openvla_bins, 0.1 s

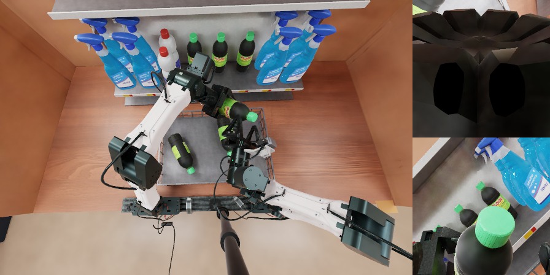R 129 -43 531, 22 -95 23, 70 32 64, 93. L 85 -110 616, 74 24 62, 41 -90 -14, 63. Camera 792, -1 -30 -95

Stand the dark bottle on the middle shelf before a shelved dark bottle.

126 129 130 129 126 126 255 128 128 128 128 128 128 63
